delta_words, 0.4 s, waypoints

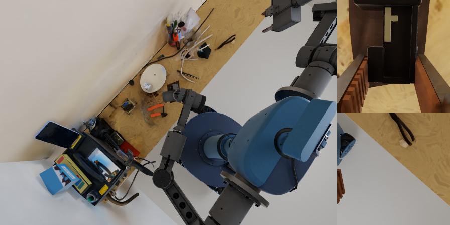R 414 778 543, -27 95 15, -1 -16 99, 68. L 39 1018 283, -3 96 26, 99 1 11, 26. Camera 1062, 0 98 19, 100 0 0

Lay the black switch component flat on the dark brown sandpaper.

R right 0 L right 1 down 19 tipaway 0 close 5
